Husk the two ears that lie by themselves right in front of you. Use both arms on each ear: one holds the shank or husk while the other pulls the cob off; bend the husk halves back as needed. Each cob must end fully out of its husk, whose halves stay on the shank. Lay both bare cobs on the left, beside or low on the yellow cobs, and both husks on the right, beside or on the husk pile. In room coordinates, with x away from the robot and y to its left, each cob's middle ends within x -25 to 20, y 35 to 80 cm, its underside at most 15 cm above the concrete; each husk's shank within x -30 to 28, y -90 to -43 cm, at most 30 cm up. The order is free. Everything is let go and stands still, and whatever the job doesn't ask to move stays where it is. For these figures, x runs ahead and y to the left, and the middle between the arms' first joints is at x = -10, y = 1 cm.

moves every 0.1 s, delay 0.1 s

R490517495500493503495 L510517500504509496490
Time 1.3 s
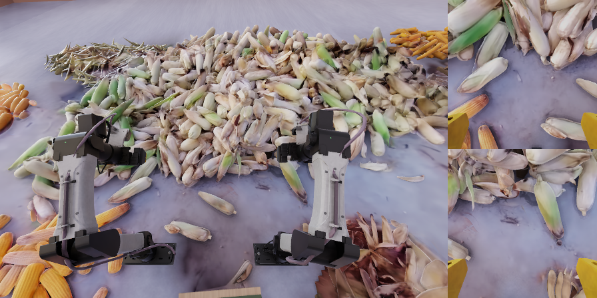C550 R569632351500587549600500500094 L412631349499588548600501499094

R481533490500486507495 L520533499508518492490
R467551483500476512489 L534553494511530487479
R458557480502469515491 L544560492515539483484
R451563478503464518488 L551565492518545481477
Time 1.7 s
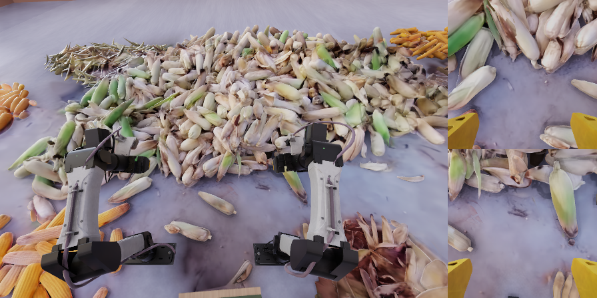C550 R564646347489588545599506512083 L416645350513583555599495484073

R448564478504462519492 L556565492519548479484
R447563478505461521488 L558563491521549478477
R447561478506460521491 L557560490522549478484
R447561478506460522487 L556560489523549477477
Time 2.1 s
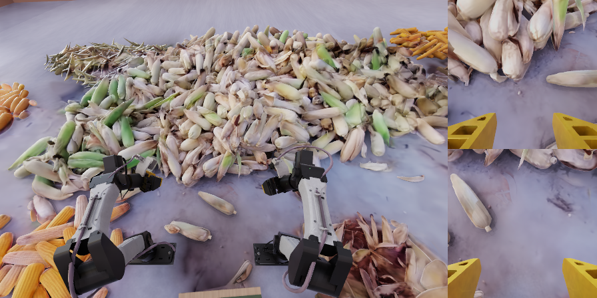C550 R551672338459585534586524544068 L430670349552568552580484442043

R447562478505460522491 L554560488524548477484
R448562481505465520491 L553556487525547476479
R452559484505471518495 L552552487526546476486
R457555488503482513500 L543539491528538479485
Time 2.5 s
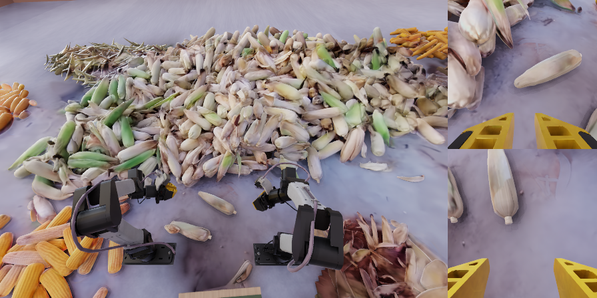C550 R536697333436575515559536572054 L445697346585547526540477411013

R461554490501490510500 L532525502531530481491
R468542492498497507500 L519506508528518487500
R476533490493501506500 L510498510524509491500
R485516492492502505500 L505491508517503494500
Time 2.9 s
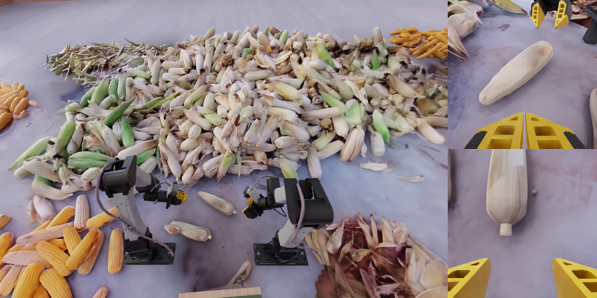C550 R526715332430570512546532583053 L455708343595530504508488401000

R491505494493502505500 L504492506510501495500
R494498497496501504500 L503494504505500496500
R494497498498500504500 L503495504503500496500
R494497498499500504500 L503496503502500497500
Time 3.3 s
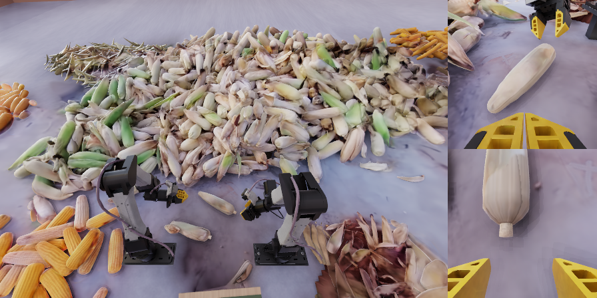C550 R524719331430570509548537580053 L455707344596527506506498400000

R494497498499500504500 L502497502
R495498498499500503500 L501498500
R497498498
hold
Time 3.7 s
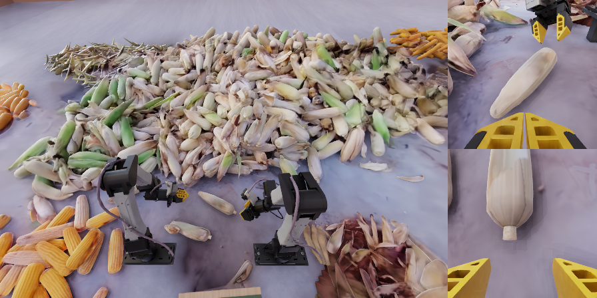C550 R523718330428569509547539579053 L456706345597524506506499400000

hold
hold
hold
hold
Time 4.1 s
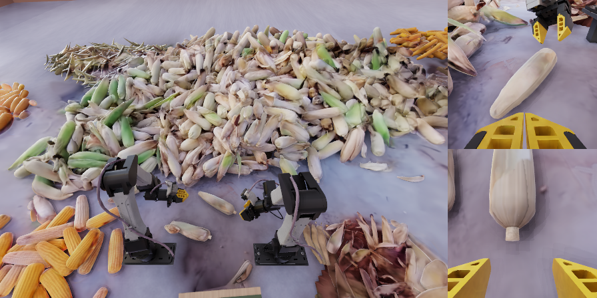C550 R523718330427568509546540579053 L456706345597524506506499400000

R489506498500499500500
R477513496500498500500
R475517493497499500493
R481518493493502498493
R489515498494504497500
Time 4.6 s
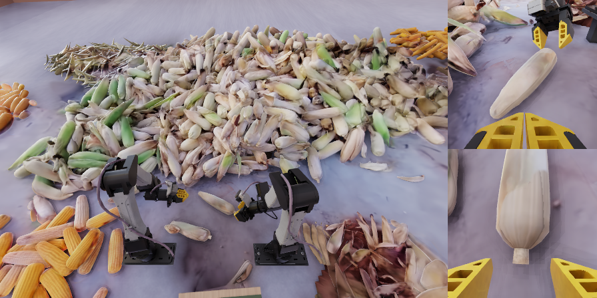C550 R515721330425566508541537584048 L456706345597524506506499400000

R493513501495504497500
R497510503497504497500
R498509504498503497500
R499507505499503497500
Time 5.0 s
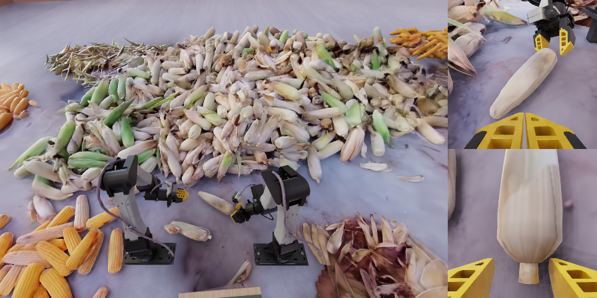C550 R511724329425566506542540582046 L456706345597524506506499400000

R500506505499502497500
R501504506500502497500
R501503507501502497500
R501503507501501497500
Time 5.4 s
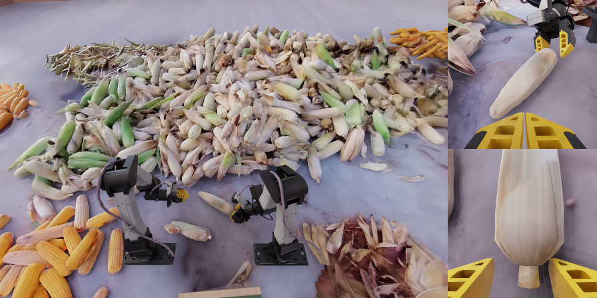C550 R511725328426566506543541580046 L456706345597524506506499400000

R501503507502501498500
R501502507
R501502505
R500500505
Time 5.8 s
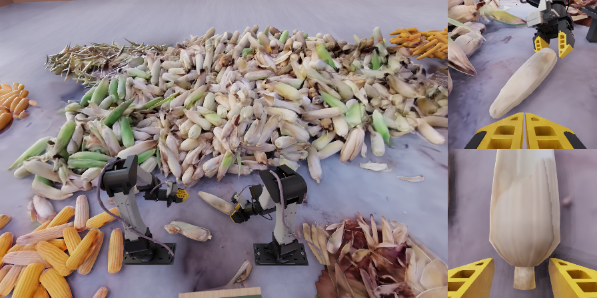C550 R511725329427568506544540580046 L456706345597524506506499400000

R500500503
hold
hold
hold
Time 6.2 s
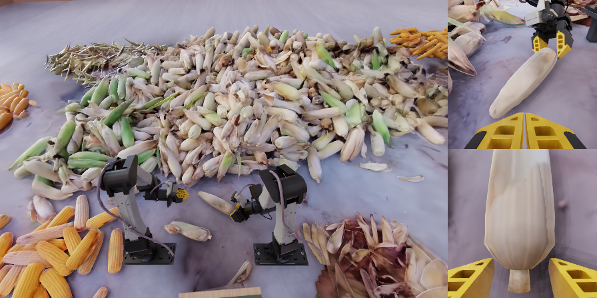C550 R511725330427568507545539580046 L456706345597524506506499400000

hold
R499500500
R498500501
R498500501499500500495
R497499502499500500495
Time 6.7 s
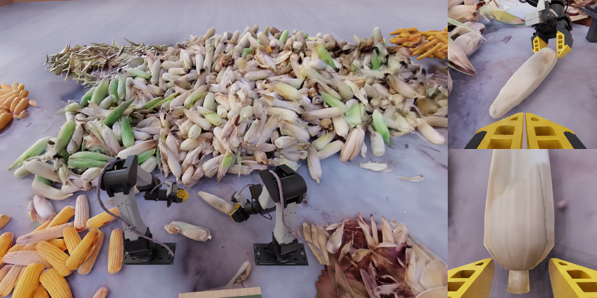C550 R511725330427568508545539581045 L456706345597524506506499400000

R497499502499500500495
R497500500
R497500501499500499460
R497500501499501499461
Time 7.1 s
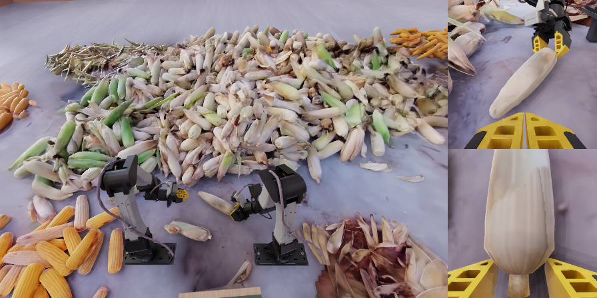C550 R510725331427568507544539581038 L456706345597524506506499400000

R498500502500501499464
R498500501500501499464
R498501501500500499464
R498501501
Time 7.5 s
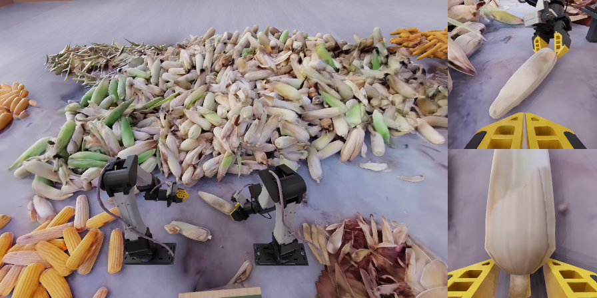C550 R510725331427568507544540580037 L456706345597524506506499400000

R498500501
R498500501
R499500501
R499500501
R499500501
R499500501
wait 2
R499500502
hold
R499500502
R499493502502500502490
R500486503503500504490
R502481504504498506490
R504477506505497508490
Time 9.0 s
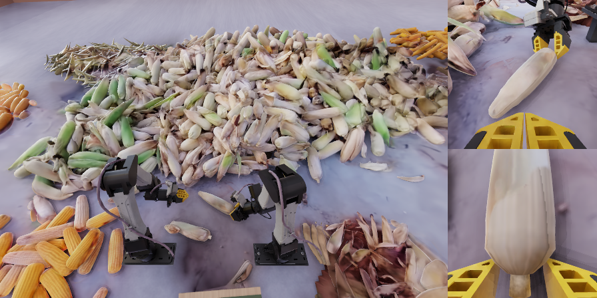C550 R510725331427568507545540580037 L456706345597524506506499400000

R509476512505487509490
R511475518506478510490
R514474527511470511490
R515476531515466513490
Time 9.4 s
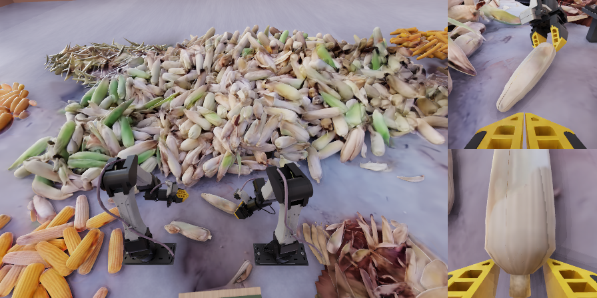C550 R516723331429570493540548578037 L456706345597524506506499400000

R511479529517469515490
R507483526519473516490
R502489516515483512490
R498494510511490508490
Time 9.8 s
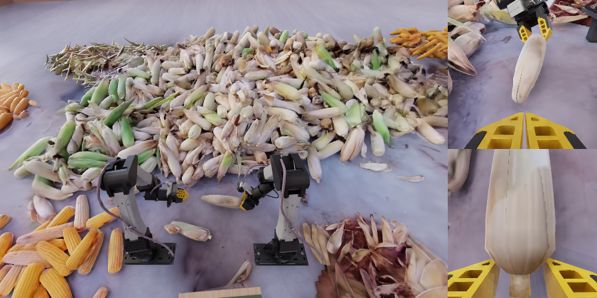C550 R522720339430567476513545588037 L456706345597524506506499400000

R497497504506496504490 L507513502500499500500
R496499503503499503490 L513527503500498500500
R496501503502500501490 L517533496493497499500
R494503501500501500490 L517536486483497497500
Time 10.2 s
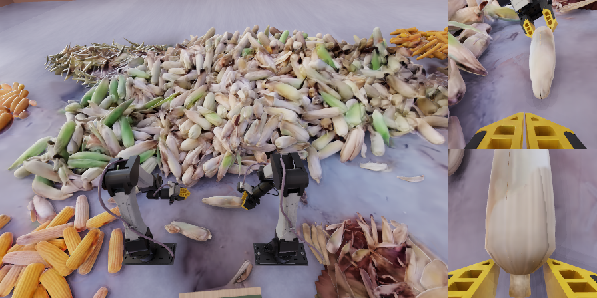C550 R523722340434571476508539592037 L457711349596526510506514401000

R493503499 L513533484481497496500
R494503498498502504490 L510530485483498496500
R494502497498502505490 L507519486486499497500
R495501497497502504490 L505510487489500497500
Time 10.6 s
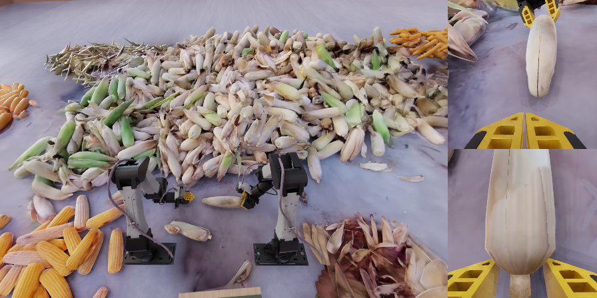C550 R523724341435573477509537592037 L461721348596526510509506401000

R496500496497501504490 L504504490493500498500
R496500496498501504490 L503504490495500498500
R496500497498501504490 L503504490496501498500
R496500497498501503490 L503504489496501498500
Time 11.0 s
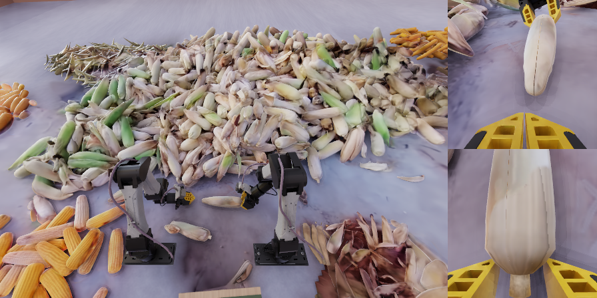C550 R523724341435572477509538592037 L461722348596526510510502401000

R497499497498501503490 L502503491498501498500
R497498497 L502501494
R498498498 L501500497
R498498498
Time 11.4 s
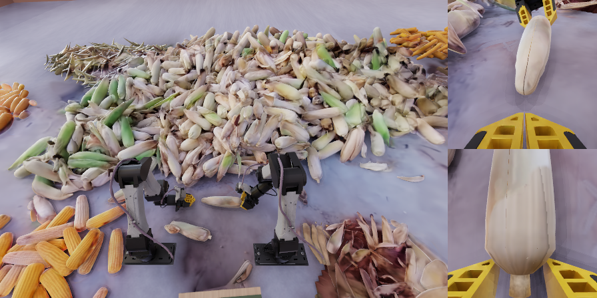C550 R522724341434571476509539592037 L462723346596525509509498400000

R498498498
R498498498
R499498498
R499498498
R499498499
R499498500
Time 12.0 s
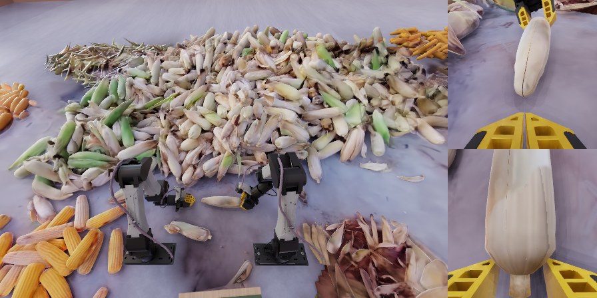C550 R522724341433571476509539591037 L462722345597524508509498400000

hold
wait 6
L506501502500503500500
L513501503500505500500
L518502504500506500500
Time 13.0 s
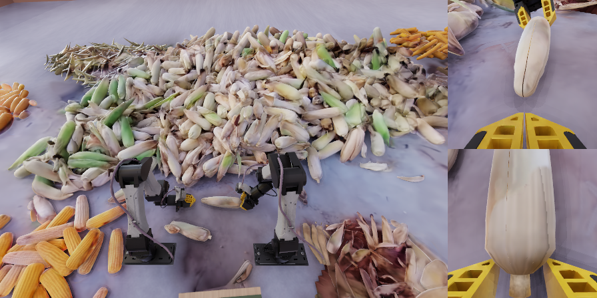C550 R522724340433570476509540591037 L463723345597524507507499400000

L519502505500506500500
L517501505498504500500
L516500505497504500500
L514500504496503501500
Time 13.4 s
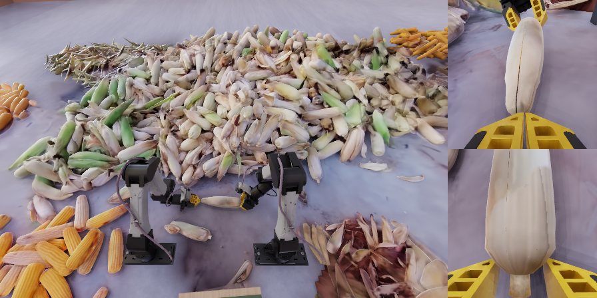C550 R522724340433570476509540591037 L469723344597524500499502400000

L512500504497502501500
L509500504
L507501504497501501500
L504502503496500501500
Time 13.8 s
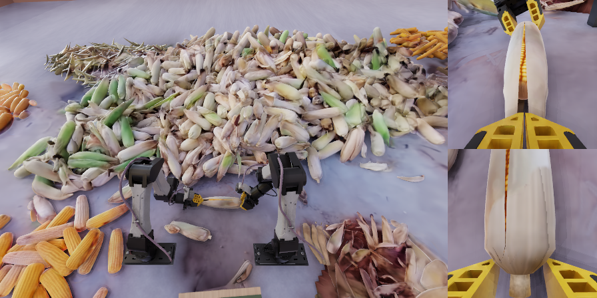C550 R522724340433570476509540591037 L473723345597524497496502400000

L504502503497500501500
L505501503497500501519
L506501503498501501519
L507501502498501502532
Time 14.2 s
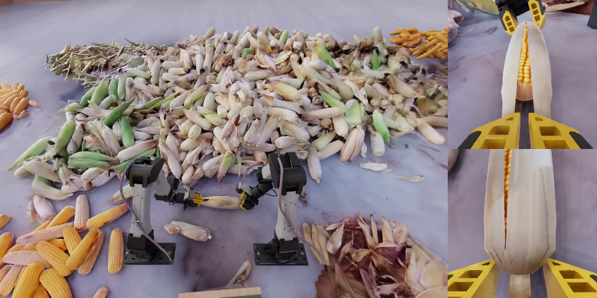C550 R522724340433570476509540591037 L473723345597523496496500400012

L507501502499502502520
R499500502 L508501503499502502528
L508501504499502501520
L508501505500501501529
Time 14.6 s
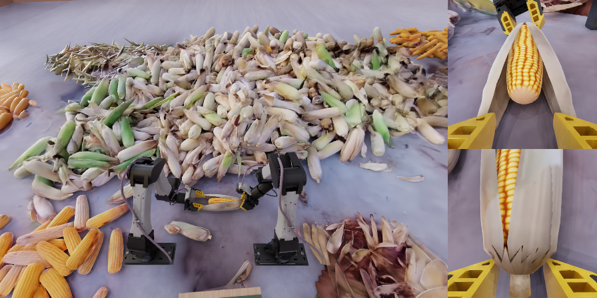C550 R522724340433570475509541591037 L474723344597523495495499400052

R499500502 L508501505499501501520
L507501504498501502527
L506502504498501502519
L506501506499501502509
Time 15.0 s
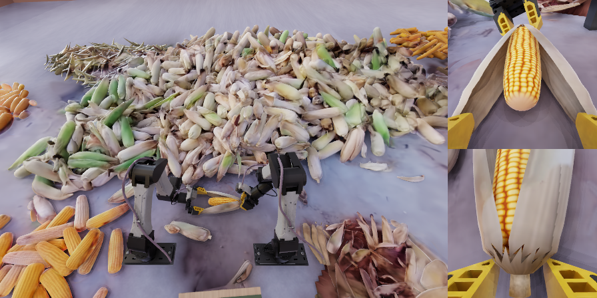C550 R522724340433570476509540591037 L476723344597523493493500400089

L506501506
L504501505
L502502504
L500502505499499502481
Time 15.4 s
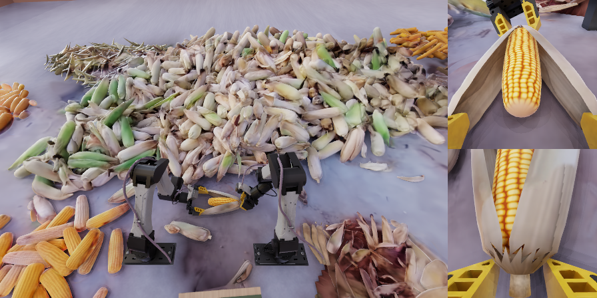C550 R521724340433570476508540591037 L477723344597523492491500400094

L500502505499499502480
L499502505499499502468
L499502505499498502477
L499501506500499501489
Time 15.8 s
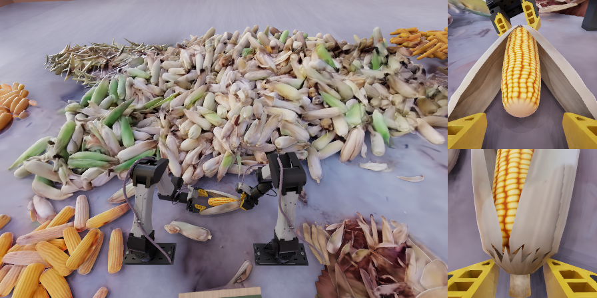C550 R521724340433570476508540591037 L477723344597523491491499400058

L499501505
L499501505
L499501506
L499501505
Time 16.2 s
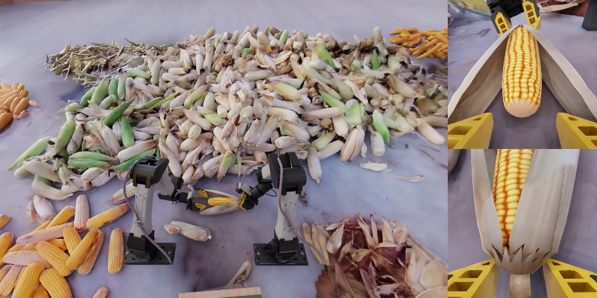C550 R521724340433570476508540591037 L477723344597524491492499400052

L499501503
hold
hold
hold
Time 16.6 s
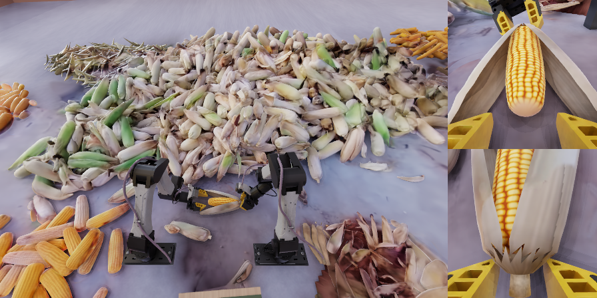C550 R521724340433570476508540591037 L477723345597524492492499400052

L504500499
L508500498500501500500
L512501496498502501500
L517501491496504501500
L517501492497505501500
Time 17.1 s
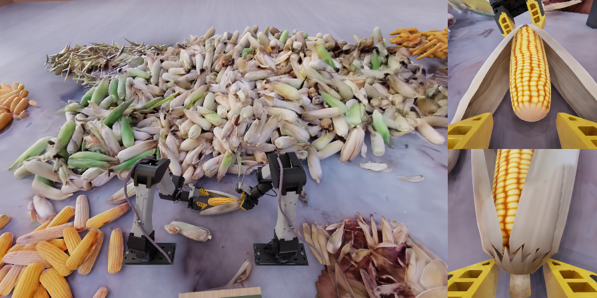C550 R521724340433570476508540591037 L479723346597524492491501400052

L516501495497504501500
L513500498499503500495
L512500498499503500495
L510500497499503500500
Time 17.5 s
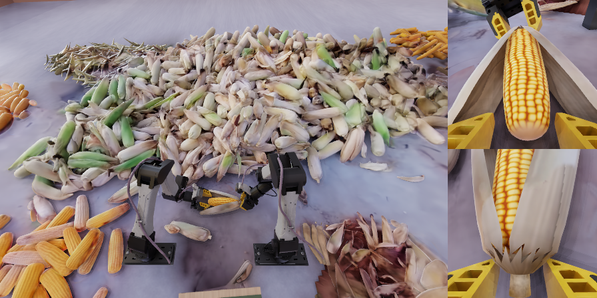C550 R521724340433570476508540591037 L483723345596525488488499401049

L508499497
L507499496
L507499496
L507499496
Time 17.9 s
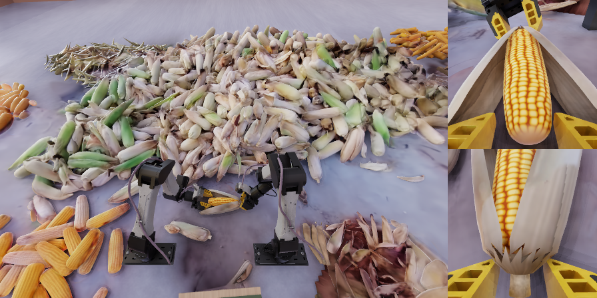C550 R521724340433570476509540591037 L484723345596525488487499401048

L506499496
L506500496
L502500500
L498500503
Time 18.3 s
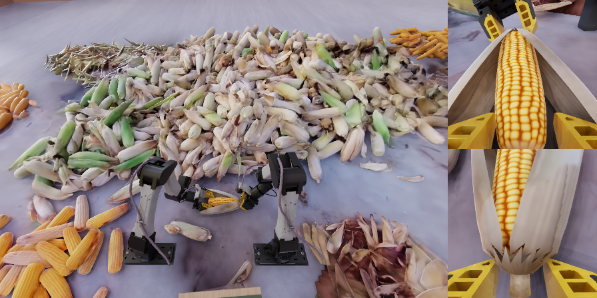C550 R522724340433570476509540591037 L486723343596525485484498401048

L497500502
L497500502
L498500502
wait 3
L499500500500499500460
L499500500500499500460
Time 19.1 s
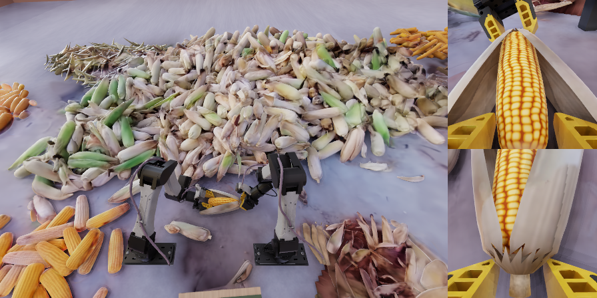C550 R522724340433570476509540591037 L486723344596525485485499401044

L499500499499500500460
L498500498498500500460
L499500499499500500460
hold
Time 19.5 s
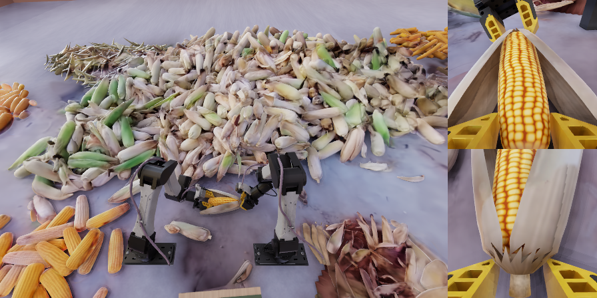C550 R522724340433570476509539591037 L486723344596525485485500401041

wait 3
L494499499
L488499500
L484499501
R504501501 L481500503
R507502502 L479500504503498501490
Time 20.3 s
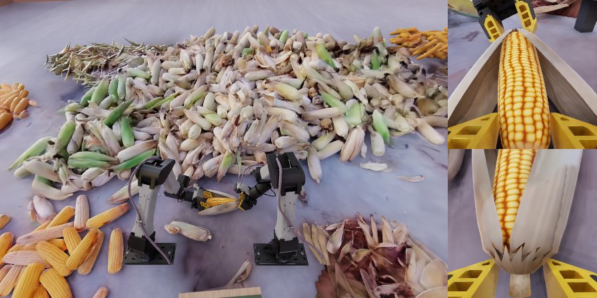C550 R519723340431568475508542590037 L483723343596523483483497402041

R510505503504498497490 L477502505504497501490
R513508503504498494490 L476503506506496502490
R517510503503499492490 L475505507506495504490
R520512503503499491490 L474504508506494504490
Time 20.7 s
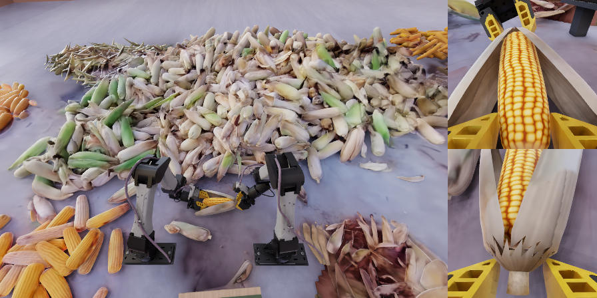C550 R517721340428564475506542590036 L477723343596523484485493401041

R512508500502499493490 L483495506509498499490
R508507498500499494490 L487491505510499497490
R506507497499500494490 L486490509511498497490
R505506497498500495490 L483488511511498497490
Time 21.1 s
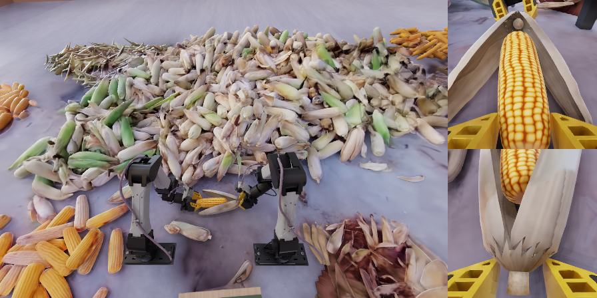C550 R520722341430567477506538592036 L469724343596526489492489401041

R504505496497501496490 L481486512511497497490
R503505497498501497490 L481485514514497496490
R503504497498501497490 L482484515514497496490
R503504497498500497490 L486483514514498496490
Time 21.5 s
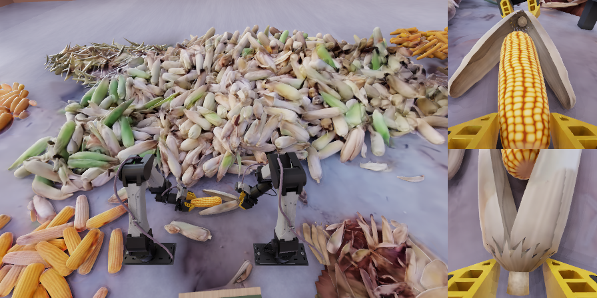C550 R520723341431568477507538592036 L462723343596527493497487401041

R502503497 L490484514514499497490
R501502498 L496487512513500497490
R500501498 L500489512512500497490
R500501498 L502489512510500497490
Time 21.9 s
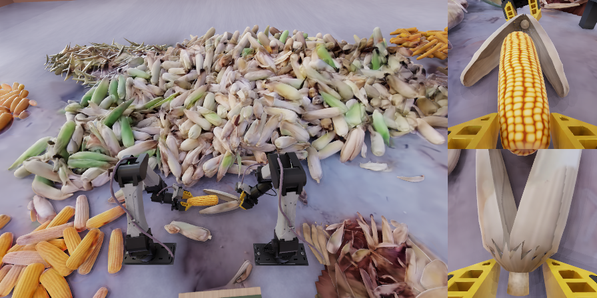C550 R521723341432570477507538592036 L458721343596527496498491400041

R500501498 L502489511508499497490
R500501498 L502489511508499497490
L502489511508499497490
R500501498 L502489510507499497490
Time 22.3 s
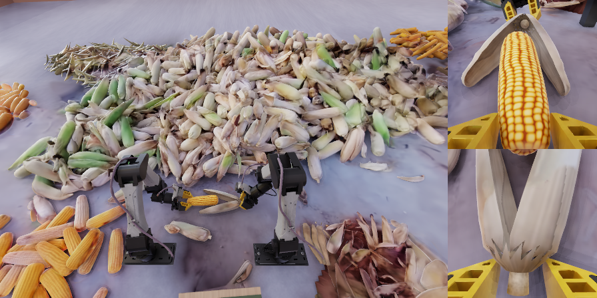C550 R521723341432570477508538592036 L458721344596527496498493400041

L502490509506499497490
L502493506504500497490
L501496503
L501497502
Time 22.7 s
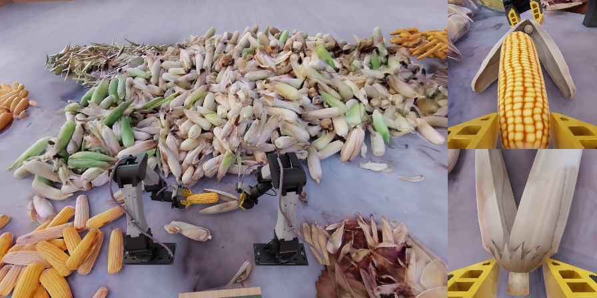C550 R521724341433570476508538592036 L458719346597526498498499400041

L501499501
hold
hold
hold
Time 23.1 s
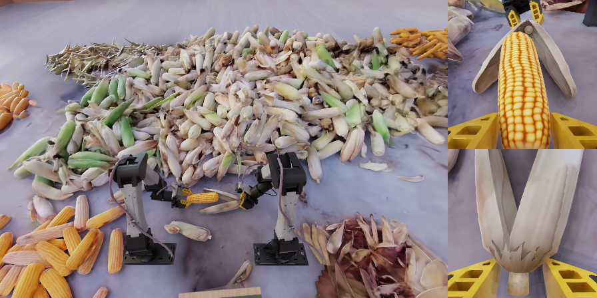C550 R521724341433570476508538592036 L458719346597525498498500400041

R509487499499504501490 L488487498497494506490
R518474499499507501490 L475476494495489513490
R533455504501517502490 L458462489492483523490
R540439515506525503490 L447461485488480530490
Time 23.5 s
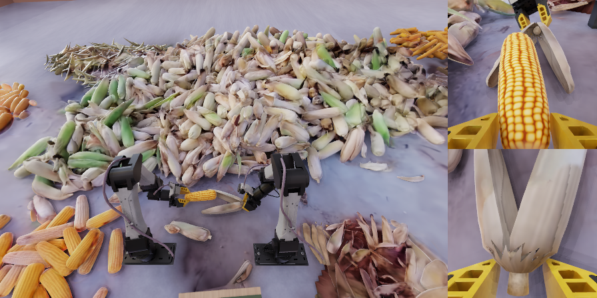C550 R526721338434571475514544589036 L454711347595529506505503400041

R546431522509535504490 L443465479483478535490
R550432523508541504490 L441471476482477537490
R557446521505545505490 L438476476481476538490
R563457520504547506490 L433478478481475538490
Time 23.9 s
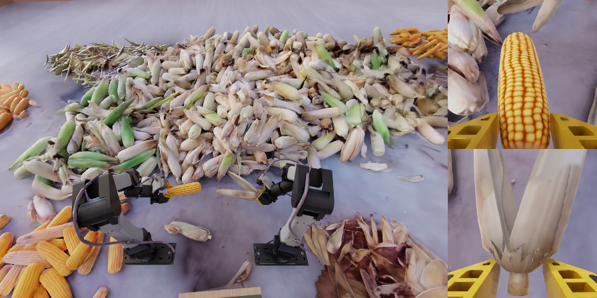C550 R546704342433574506549538579036 L437691343579556524529501404041

R568470518504547507490 L428485487482471532490
R571476517505547507490 L424488495484466527490
R573479519507546506490 L424496497484462520490
R574479519507546506490 L426499497484460515490
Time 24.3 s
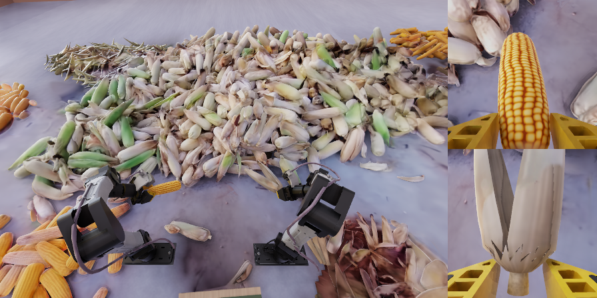C550 R572698346447575539583537543035 L418682341553576537557500418041

R577479518506547506467 L435505497486468511490
R584479517505550505470 L444509497489477509490
R588483516503552505482 L454518497491487507490
R583487517503550506500 L461524496492493506490
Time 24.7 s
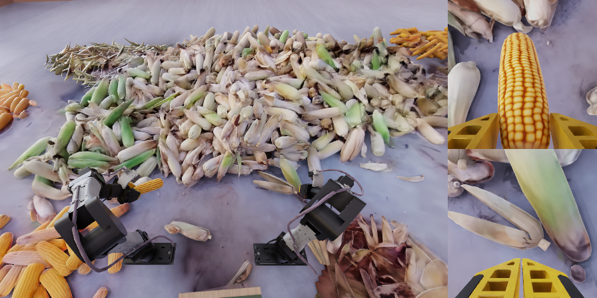C550 R599697350475573563594534499000 L401681341536582544578498438041

R581498519503544507500 L471527496493496506490
R500500500500500500500 L500500500500500500490
R500500500500500500500 L500500500
R499491504504496495500
